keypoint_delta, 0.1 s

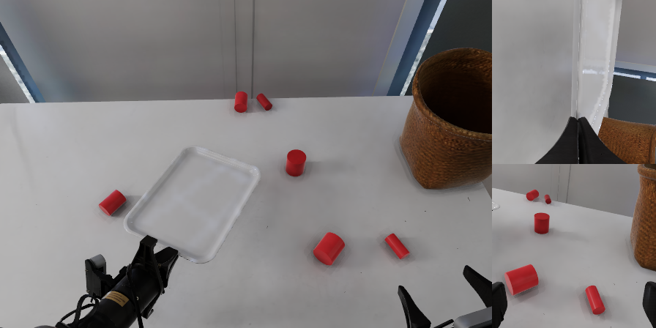R 286 550 199, -21 27 94, 96 -13 25, 100. L -135 625 287, 39 41 83, 17 -91 38, 4. Camera 730, 0 79 62, 100 0 0

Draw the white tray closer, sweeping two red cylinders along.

L505499514500500500500492504
